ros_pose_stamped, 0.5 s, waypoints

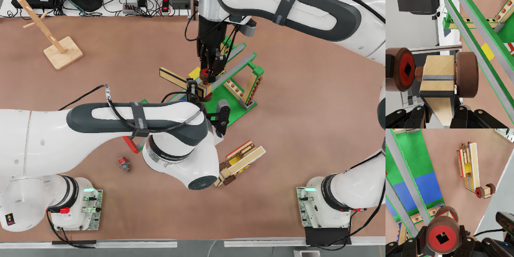R 319 -28 431, -39 5 -92, -86 -39 34, 52. L 308 28 382, 92 10 -38, -38 4 -92, 32. Camera -87 15 1036, 35 1 -94, -1 -100 -1
right_pose: {position: {x: 0.3186, y: -0.0275, z: 0.4310}, orientation: {x: 0.812, y: -0.547, z: -0.181, w: 0.089}}
right_gripper: {position: 0.0520}
left_pose: {position: {x: 0.3082, y: 0.0280, z: 0.3819}, orientation: {x: -0.595, y: 0.578, z: -0.358, w: 0.428}}
left_gripper: {position: 0.0321}

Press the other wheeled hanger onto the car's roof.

right_pose: {position: {x: 0.3159, y: -0.0251, z: 0.4292}, orientation: {x: 0.813, y: -0.546, z: -0.181, w: 0.092}}
right_gripper: {position: 0.0124}
left_pose: {position: {x: 0.3081, y: 0.0298, z: 0.3797}, orientation: {x: -0.595, y: 0.578, z: -0.359, w: 0.428}}
left_gripper: {position: 0.0005}
